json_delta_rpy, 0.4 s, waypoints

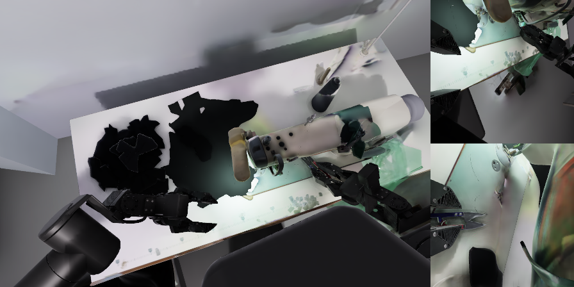R 238 -331 18, 72 31 -62, 40 -92 0, 25. L 197 43 137, -27 -72 -64, -94 35 -1, 51. Camera 157 47 823, 31 -10 -95, -30 -95 0

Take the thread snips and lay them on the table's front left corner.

{"right": {"position": {"x": -68.6, "y": 64.7, "z": 38.0}, "rotation": {"roll": 0.1, "pitch": -0.5, "yaw": 22.2}, "grip": 0.00}, "left": {"position": {"x": 0.0, "y": 0.0, "z": -0.1}, "rotation": {"roll": 0.0, "pitch": 0.0, "yaw": 0.1}, "grip": 0.48}}
